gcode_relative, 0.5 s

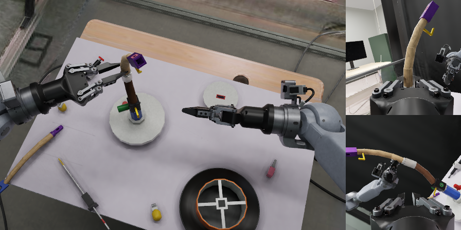R 479 104 232, -19 98 -3, 51 8 -86, 16. L 499 262 299, 66 -75 0, -74 -65 -17, 20. Camera 156 30 983, 37 12 -92, 32 -95 0

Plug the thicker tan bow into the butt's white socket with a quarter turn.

T1 G91 G1 X0.0 Y0.0 Z0.0 A0.0 B0.0 C0.0 S16.7
T2 G91 G1 X2.4 Y1.3 Z0.9 A1.9 B2.2 C-18.7 S0.0
